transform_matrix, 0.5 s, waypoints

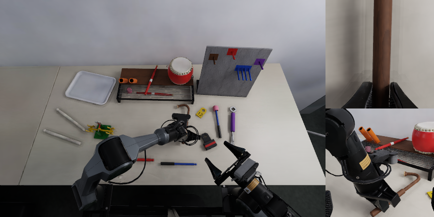R 145 -190 201, 77 62 -17, 62 -78 -5, 95. L 264 -83 30, 22 -22 -95, -20 -96 18, 14. Camera 0 0 850, 45 3 -89, 2 -100 -2
right matrix: 0.163 0.622 0.766 0.145 0.068 -0.781 0.620 -0.190 0.984 -0.049 -0.170 0.201; gripper: 0.095
left matrix: 0.955 -0.201 0.217 0.264 -0.153 -0.963 -0.220 -0.083 0.253 0.177 -0.951 0.030; gripper: 0.014

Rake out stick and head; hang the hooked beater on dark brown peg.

left matrix: 0.955 -0.201 0.218 0.298 -0.152 -0.963 -0.222 -0.084 0.254 0.179 -0.950 0.030; gripper: 0.000
